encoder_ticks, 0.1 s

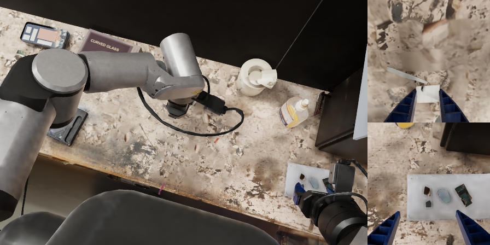R joints 19 -76 16 -139 152 -55 140, 260 -318 102, 45 4 -89, 9 -100 0, 69. L joints -77 24 -91 -59 -98 -62 -52, 407 57 13, 0 0 -100, -100 6 0, 26. Camera 141 -21 905, 24 7 -97, 27 -96 0
2267,1186,2228,468,3776,1428,3644,69,1172,2315,1013,1377,938,1346,1459,26

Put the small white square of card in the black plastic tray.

2267,1186,2228,468,3776,1428,3644,70,1144,2364,1019,1296,943,1320,1427,0
